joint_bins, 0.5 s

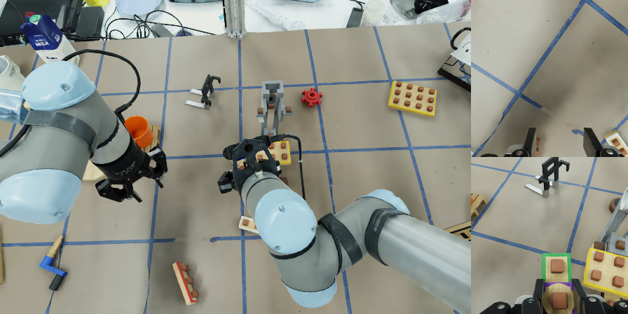R joints 119 -81 130 -179 -97 8, 447 -8 160, 61 21 -77, 31 -95 -1, 31. L joints -94 -84 -115 -77 85 -38, 385 192 201, -12 -8 -99, 58 -82 -1, 49. Camera 177 -20 802, 42 4 -91, -2 -100 -5

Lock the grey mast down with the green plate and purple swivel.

90 138 108 163 128 136 0 128 128 128 128 128 128 143
